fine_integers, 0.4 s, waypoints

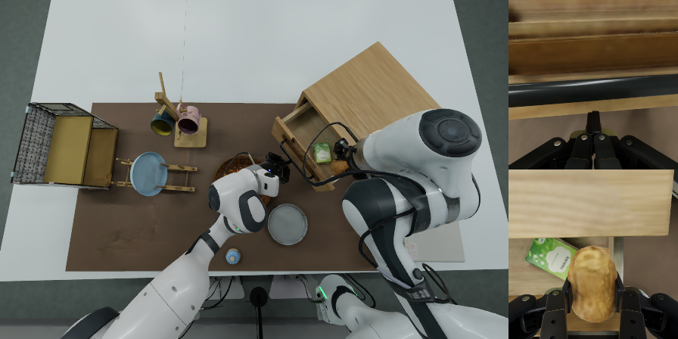R 572 -273 316, 7 -9 -99, -83 -56 -1, 41. L 603 -125 196, 40 -71 -58, -87 -49 1, 0. Camera 465 13 868, 16 -1 -99, -1 -100 1
57198,-27299,31649,27224,-14553,1624,4086,60289,-12533,19634,21077,-12169,10834,40

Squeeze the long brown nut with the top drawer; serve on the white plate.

58208,-28339,31342,27225,-14250,1692,168,60647,-12399,19586,21257,-12066,11036,0
